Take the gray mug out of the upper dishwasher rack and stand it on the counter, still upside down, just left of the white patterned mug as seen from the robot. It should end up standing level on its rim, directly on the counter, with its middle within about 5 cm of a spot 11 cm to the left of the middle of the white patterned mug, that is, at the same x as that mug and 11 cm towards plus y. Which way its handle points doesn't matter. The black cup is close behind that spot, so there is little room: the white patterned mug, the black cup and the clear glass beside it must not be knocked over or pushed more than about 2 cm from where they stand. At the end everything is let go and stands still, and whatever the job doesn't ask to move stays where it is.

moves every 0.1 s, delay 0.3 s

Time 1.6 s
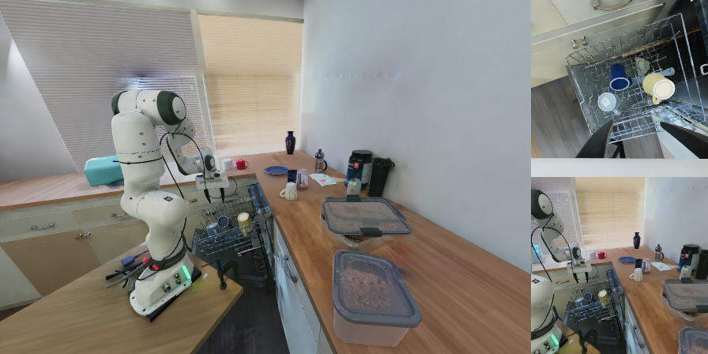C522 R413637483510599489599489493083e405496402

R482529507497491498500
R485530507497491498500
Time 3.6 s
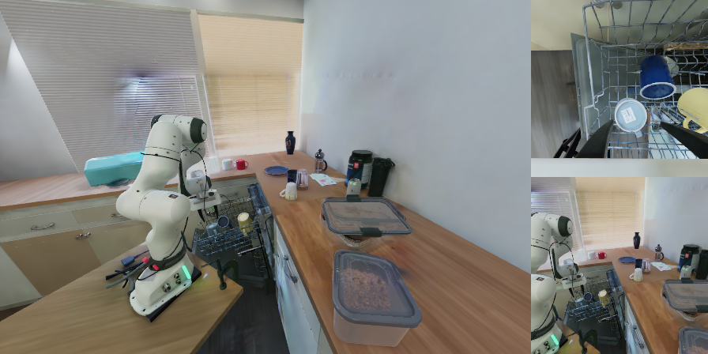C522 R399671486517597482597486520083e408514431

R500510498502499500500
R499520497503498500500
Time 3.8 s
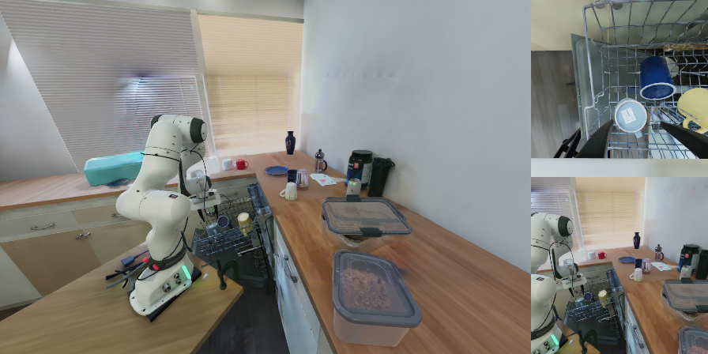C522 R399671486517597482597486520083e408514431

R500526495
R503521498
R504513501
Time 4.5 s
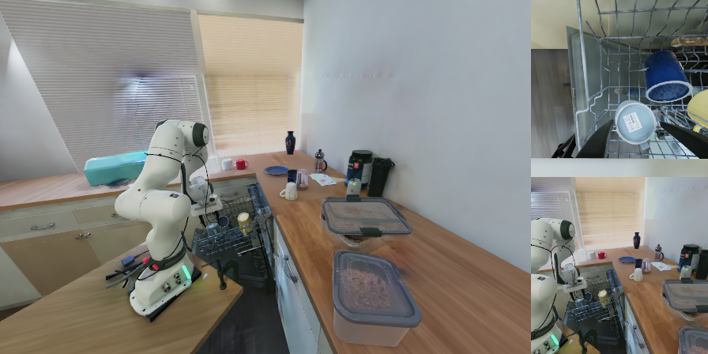C522 R400682484518597485597486521083e408521437

R501504501
R500505500
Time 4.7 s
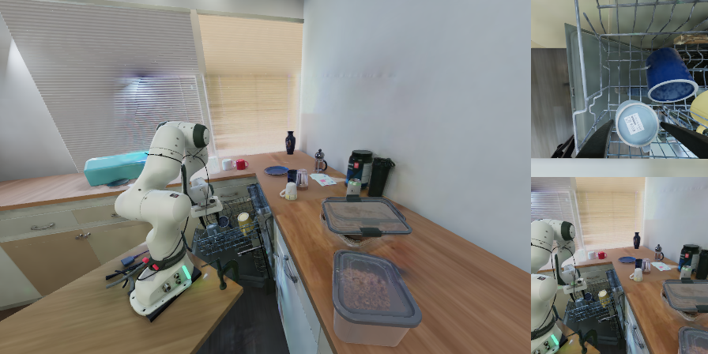C522 R401684483518597485597486521083e408522438

R501506500
R501506500
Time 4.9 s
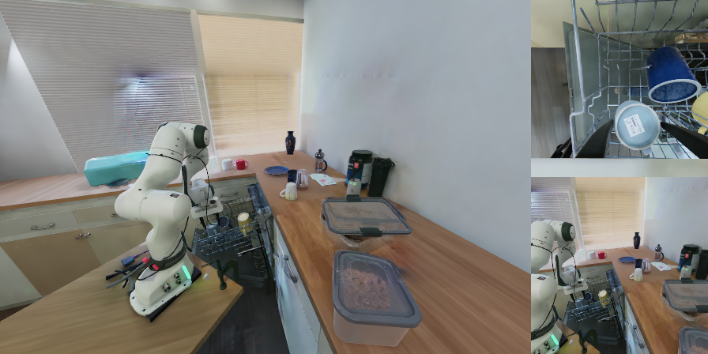C522 R401685483518597485597486521083e408523438

R501503501
R500501501
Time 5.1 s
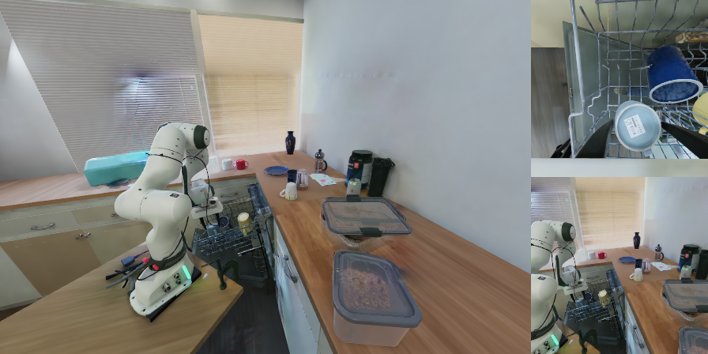C522 R401686483518597485597486521083e408523439

R500501501500500500460
R500501501500500500460
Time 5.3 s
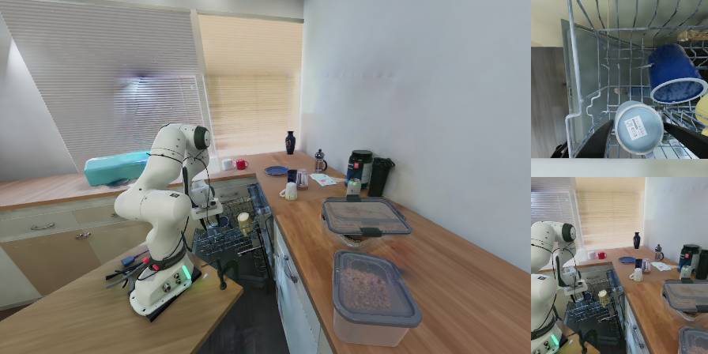C522 R401687483518597485597486521083e408524440

R500500501500500500460
R500500501500500500460
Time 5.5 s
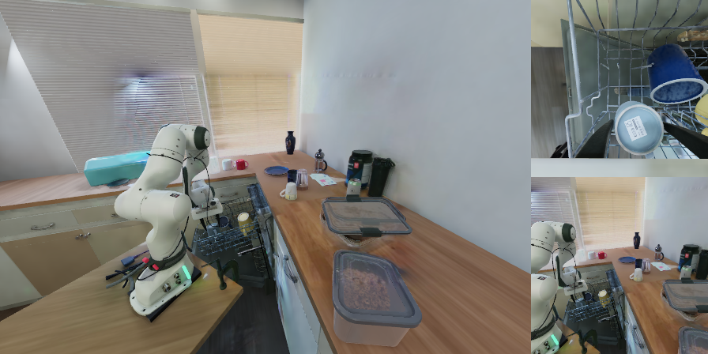C522 R401687483518597485597486521079e408524440

R500500501500500500460
hold
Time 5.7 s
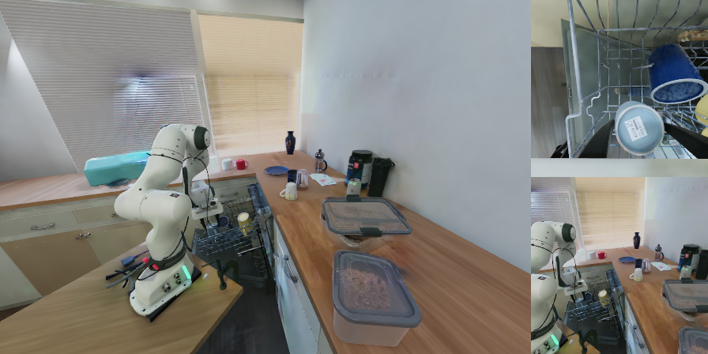C522 R401687483518597485597486521079e408524440

hold
hold
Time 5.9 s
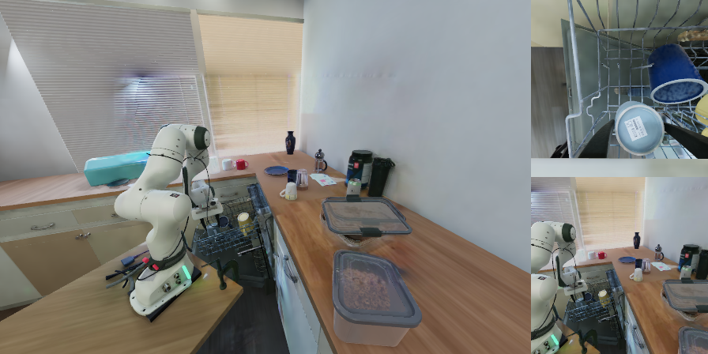C522 R401687483518597485597486521079e408524439

hold
R499495502
R498489503
R495475505
R493463505
R492451505
R492447504
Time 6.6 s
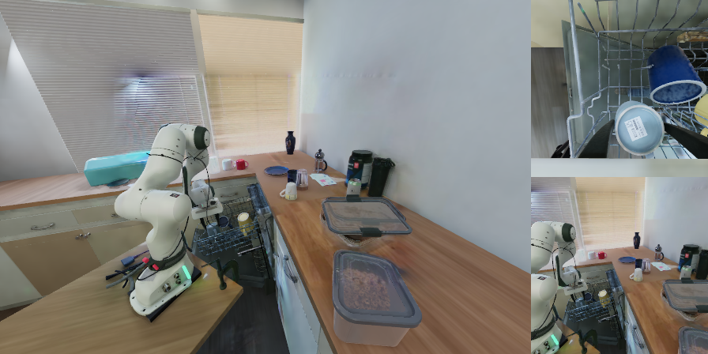C522 R400684484518597485597486521079e408521438

R494446502
R497446502500502500490
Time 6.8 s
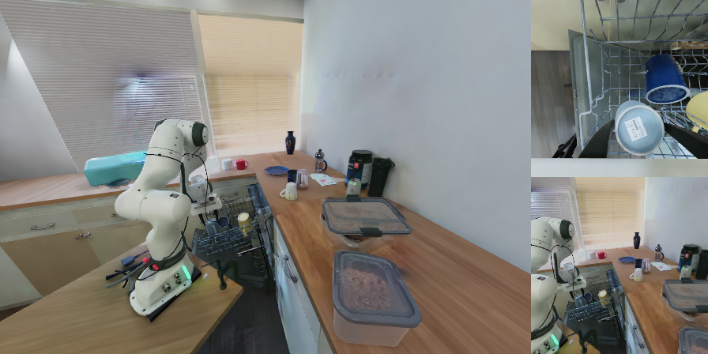C522 R399674487518597486597485521079e407516433

R506448501500506500490
R513448500501509501490
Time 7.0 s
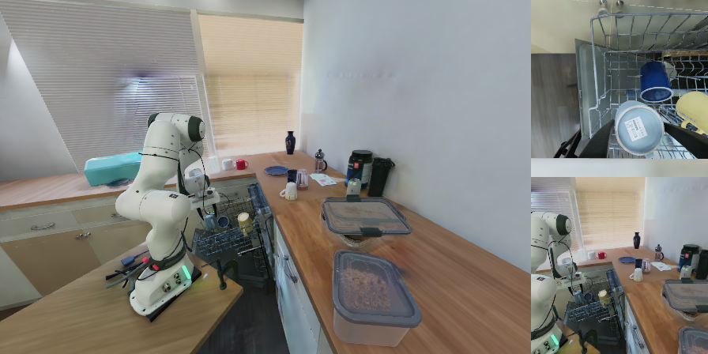C522 R397663488518597486597485521079e406510426

R521451499502512501490
R525453498502513501490
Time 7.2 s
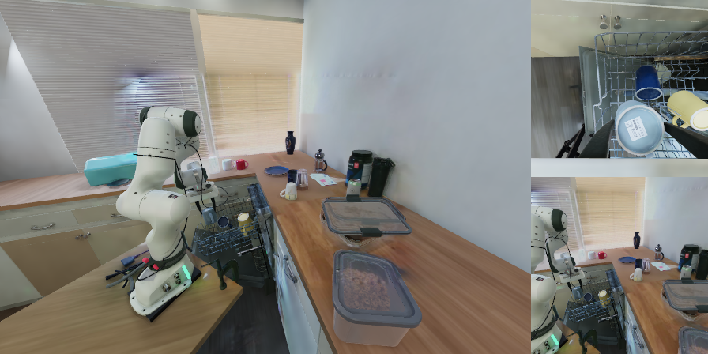C522 R397652489517597486597485517079e406505419

R529457497502513501490
R532458499502514501490
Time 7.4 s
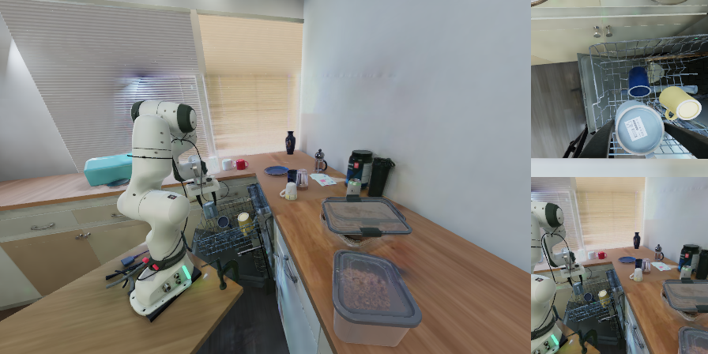C522 R402642490515598486599486508079e405500412

R536461498502514500490
R537463498502514501490
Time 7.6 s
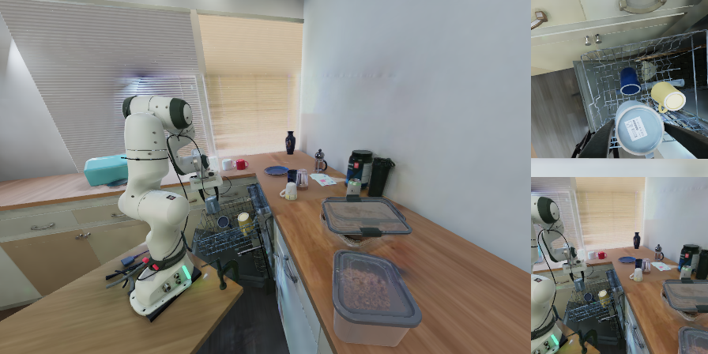C522 R407633491513598486599487498079e404497405

R539467498503514501490
R542468498503513501490
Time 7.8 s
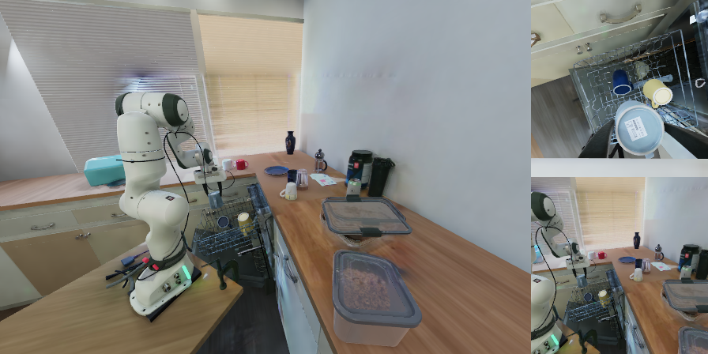C522 R415625491511598487598487486079e404495400

R543471498502513500490
R543472499502514501490
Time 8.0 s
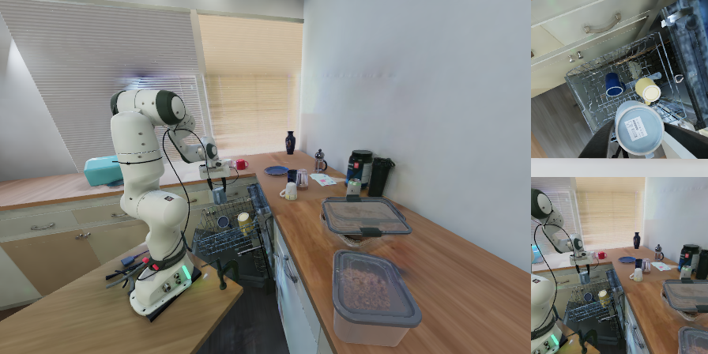C522 R423617491509599488596488475079e404494396

R538477500502512501490
R533482499502510501490
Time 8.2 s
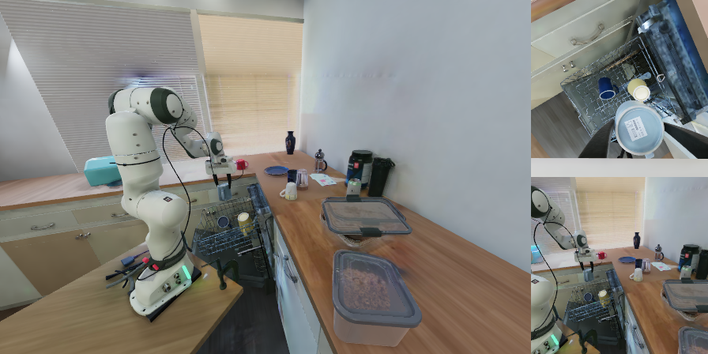C522 R433611491508599489593489466079e405493394

R527485498501509500490
R530486499501510500490
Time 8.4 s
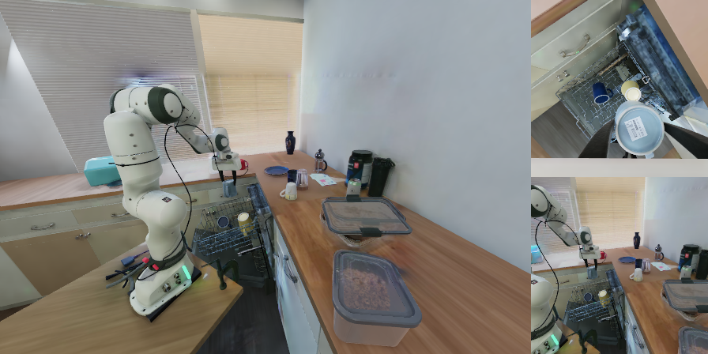C522 R442606492506599491590491457079e406493393

R533486500501510501490
R532487500501509501490
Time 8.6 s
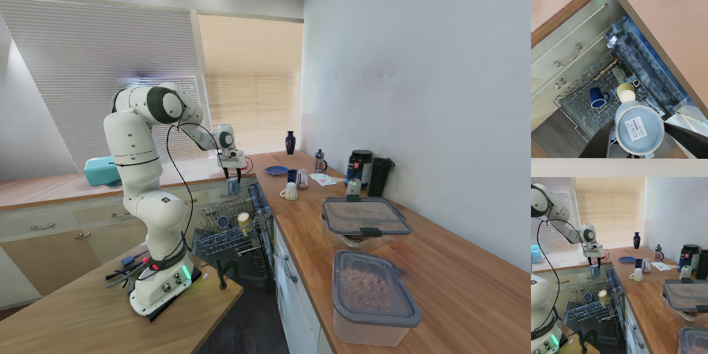C522 R448603492505600491587491451079e407493393

R531488500502509501490
R531488500502509500490
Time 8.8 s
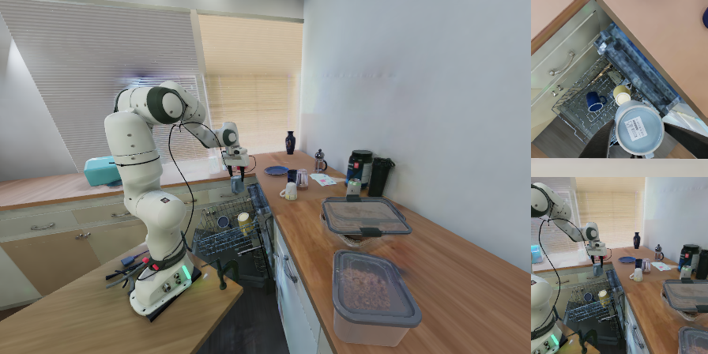C522 R455601492504600492582492444079e408493393

R532490500501509501490
R533491500501510501490
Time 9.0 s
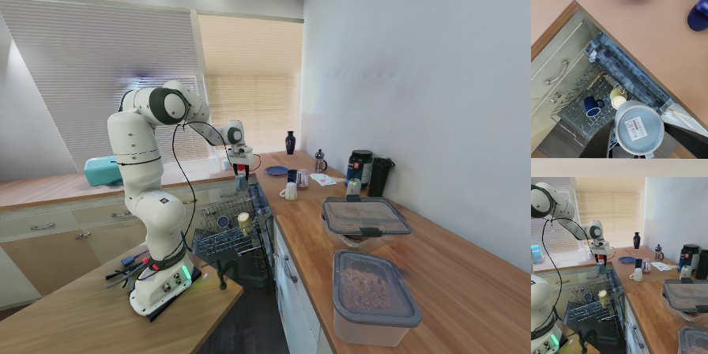C522 R461598492503600493579493439079e410494394

R533491502502510501490
R533491500502509500490
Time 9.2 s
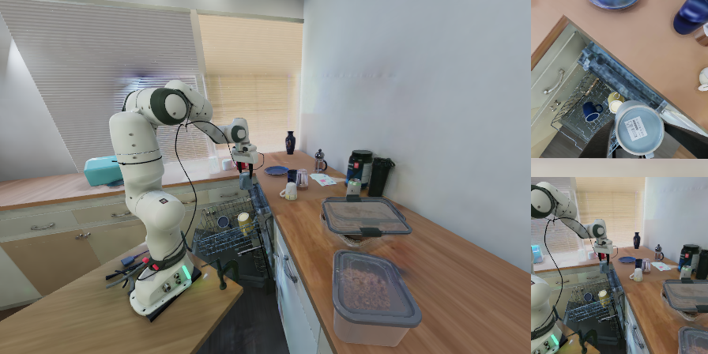C522 R469596492503600494574494433079e412495396

R532493501501509501490
R533494502501510501490
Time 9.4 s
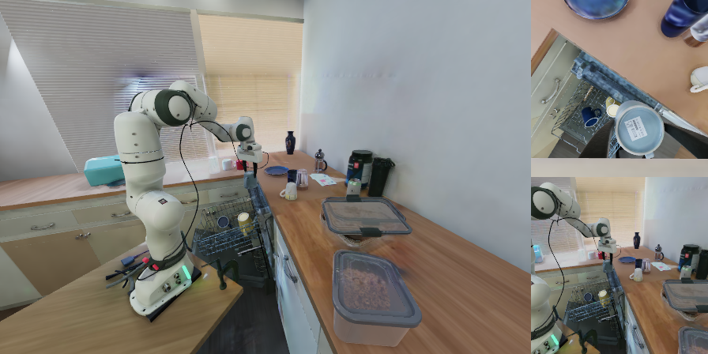C522 R476595493502600496569496428079e415495397

R534495502502510501490
R534495501502508500490
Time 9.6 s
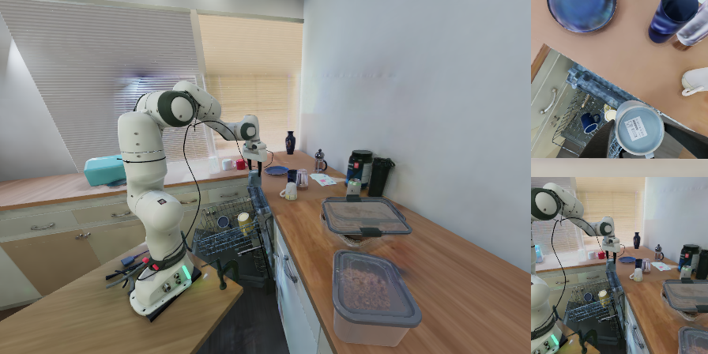C522 R483593493501600497564497423079e417497399

R529496501501507500490
R524497502500506501490
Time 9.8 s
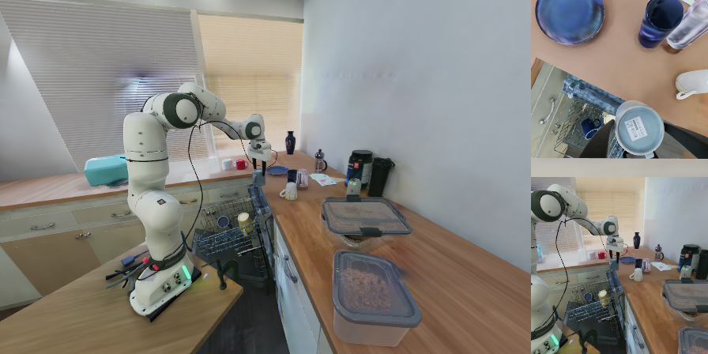C522 R490593494501600498558498419079e420498401

R520497502500504501490
R511497500
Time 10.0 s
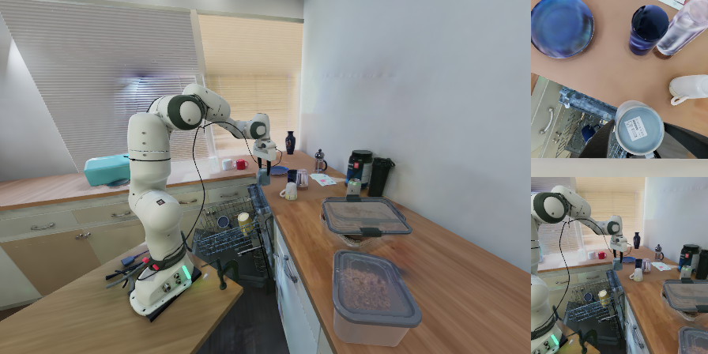C522 R497592494501600499554499416079e423500403

R508498499
R507499499500501500490
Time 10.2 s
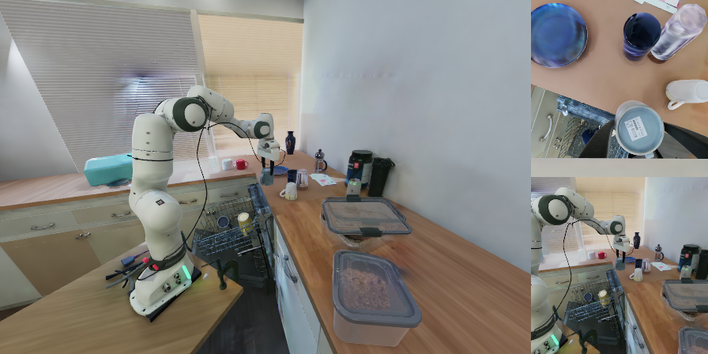C522 R501592495500600499551500414079e426501405

R511499500
R509499499
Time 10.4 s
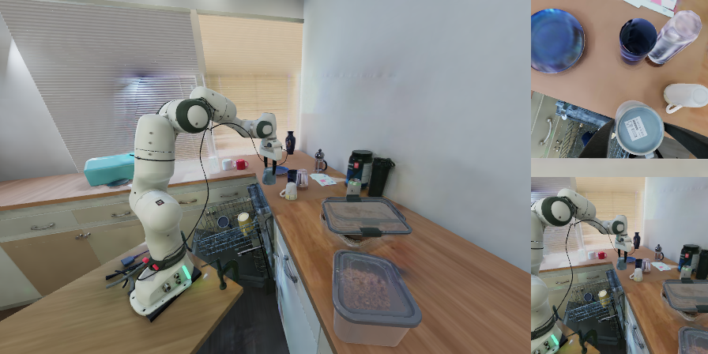C522 R503592495500600499551499414079e427502406

R506498499
R506497499
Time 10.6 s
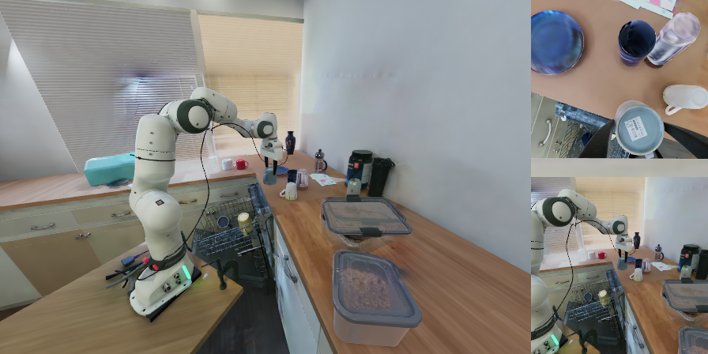C522 R505592495500600500550499413079e428503407

R507498499
R507499500500501501490
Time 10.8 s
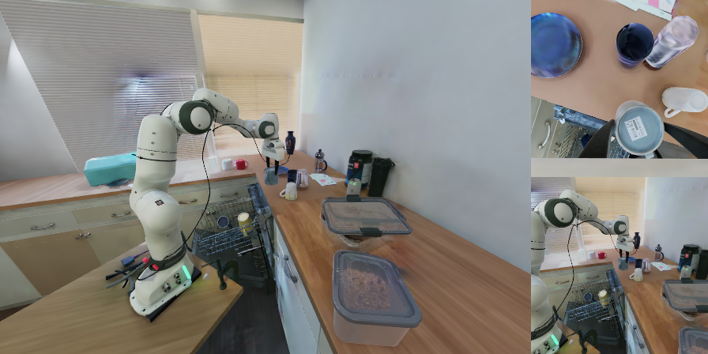C522 R507592496500600500550499413079e429503407

R503499499
R501498499
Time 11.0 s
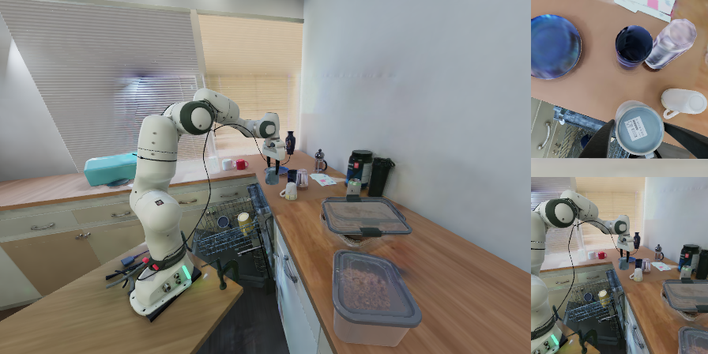C522 R508592496500600500550499413079e429504408

R499498498
R499498498
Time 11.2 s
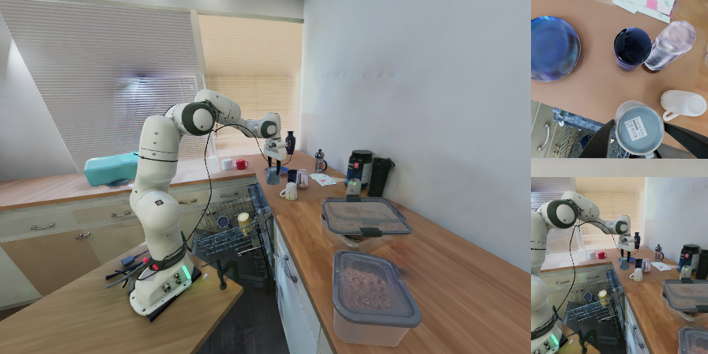C522 R510592496500600500549500413079e430505408

R499498498
R499498498
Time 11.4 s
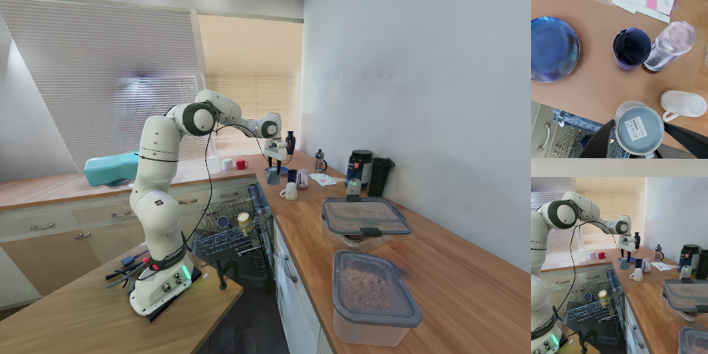C522 R510592496500600500549500413079e430505408

R499498499
hold
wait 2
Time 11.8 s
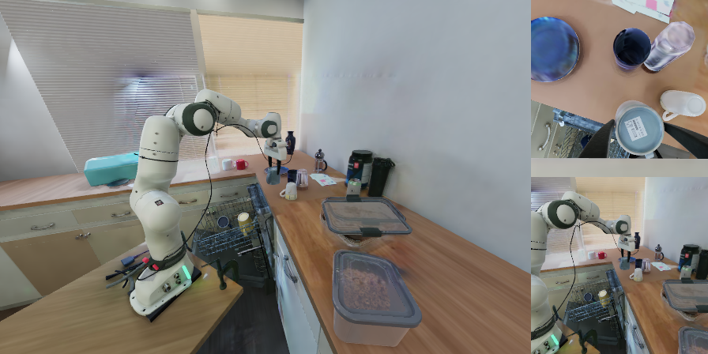C522 R509591496500600500549500413079e430505408

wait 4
R508501500
R516502499
R526507500
R530510500
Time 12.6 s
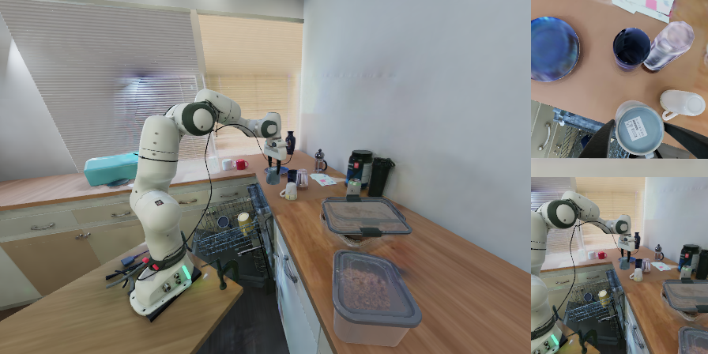C522 R510591495500600500549500413079e431505408

R519507502
R513509501
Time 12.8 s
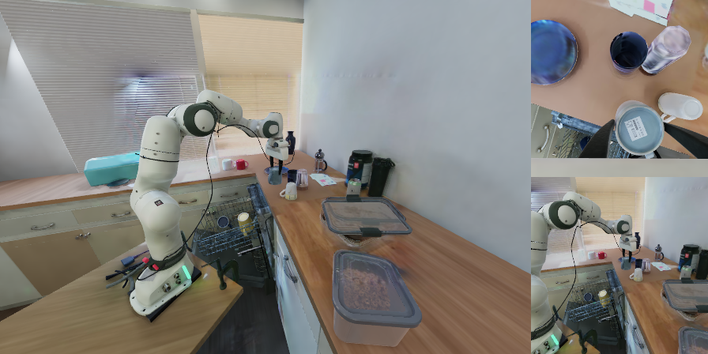C522 R515592495500600500549500413079e433507410

R509511501
R511512501
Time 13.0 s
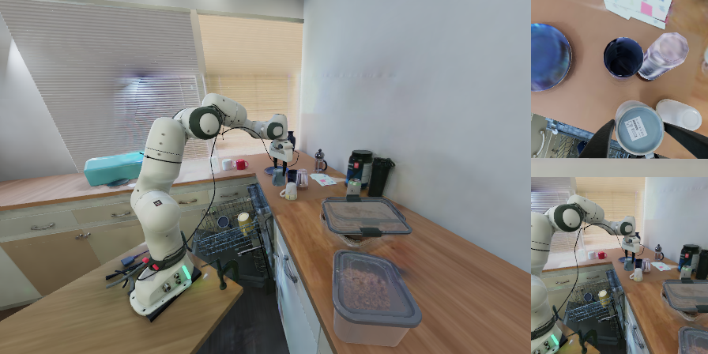C522 R520595495500600500549500413079e436509411

R509512501
R503509501
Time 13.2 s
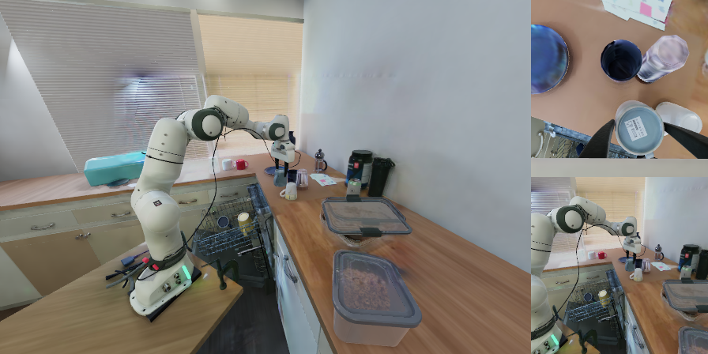C522 R521597495499600500549500413079e437511412

R502510501
R502508501
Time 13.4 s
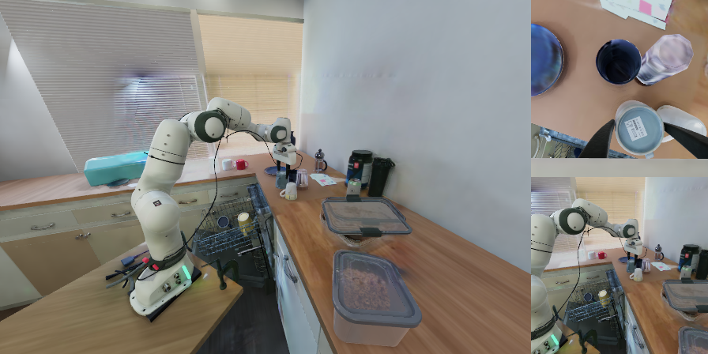C522 R524599495499600500549500413079e438512413

R502507501
R501505501
